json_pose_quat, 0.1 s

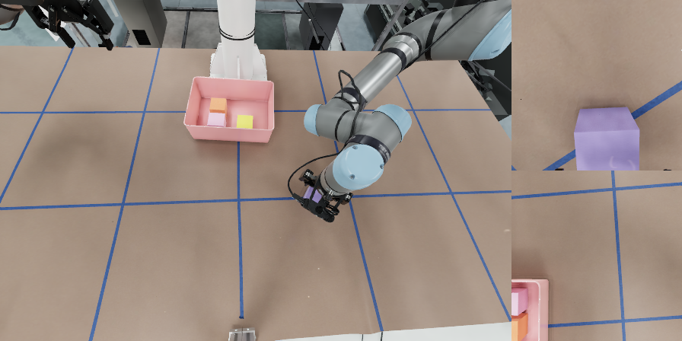R 309 -345 356, 0 0 -100, -8 -100 0, 88. L 599 254 79, -17 12 -98, -58 -82 0, 87. Camera 801 8 698, -41 7 -91, 5 100 5
{"right": {"position": [0.309, -0.345, 0.356], "rotation": [0.000, 0.999, -0.038, -0.001], "gripper": 0.088}, "left": {"position": [0.599, 0.254, 0.079], "rotation": [0.030, -0.948, 0.301, 0.102], "gripper": 0.087}}

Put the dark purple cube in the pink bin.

{"left": {"position": [0.601, 0.252, 0.077], "rotation": [0.030, -0.949, 0.299, 0.098], "gripper": 0.088}}
